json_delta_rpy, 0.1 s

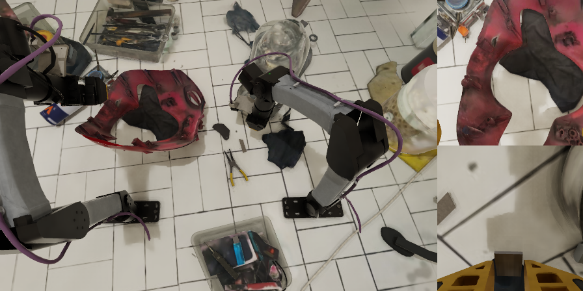R 290 -131 72, 1 0 -100, 88 -47 1, 16. L 272 350 303, 48 -1 -88, 0 -100 1, 93. Camera -44 19 769, 34 -2 -94, -3 -100 1

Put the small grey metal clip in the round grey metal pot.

{"right": {"position": {"x": 14.4, "y": 2.5, "z": 12.8}, "rotation": {"roll": 0.0, "pitch": 0.0, "yaw": -0.2}, "grip": 0.00}}
